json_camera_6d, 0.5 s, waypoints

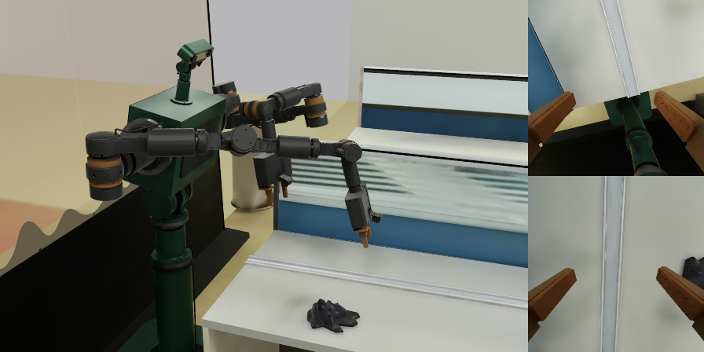R 302 182 1827, 26 94 22, -26 29 -92, 72. L 43 68 1931, 14 96 26, -57 29 -77, 72. Base. Camera 939, 0 -94 -34
{"right": {"position": [0.302, 0.182, 1.827], "rotation": [0.931, -0.180, -0.317, -0.259, 0.286, -0.922], "gripper": 0.072}, "left": {"position": [0.043, 0.068, 1.931], "rotation": [0.808, 0.044, -0.588, -0.574, 0.292, -0.765], "gripper": 0.072}, "base": [0.000, 0.000, 0.000]}

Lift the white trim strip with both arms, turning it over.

{"right": {"position": [0.297, 0.205, 1.851], "rotation": [0.915, -0.180, -0.362, -0.307, 0.273, -0.912], "gripper": 0.072}, "left": {"position": [0.044, 0.067, 1.931], "rotation": [0.807, 0.045, -0.589, -0.574, 0.292, -0.765], "gripper": 0.072}, "base": [0.000, 0.000, 0.000]}
